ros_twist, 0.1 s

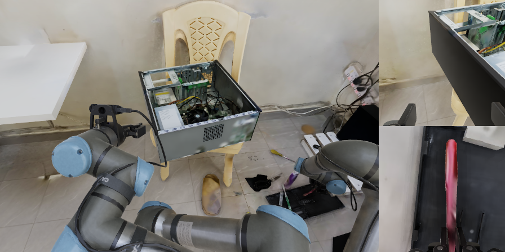R 503 -642 55, 0 -1 -100, -89 -46 0, 12. L 377 293 669, 84 -2 -54, -1 -100 2, 88. Camera -91 49 1167, 69 5 -72, 7 -100 0

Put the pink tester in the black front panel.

right_twist: {linear: {x: -0.007, y: -0.003, z: -0.061}, angular: {x: 0.00, y: 0.00, z: 0.00}}
right_gripper: {position: 0.000}
left_twist: {linear: {x: 0.000, y: 0.000, z: 0.000}, angular: {x: 0.00, y: 0.00, z: 0.00}}
left_gripper: {position: 0.088}
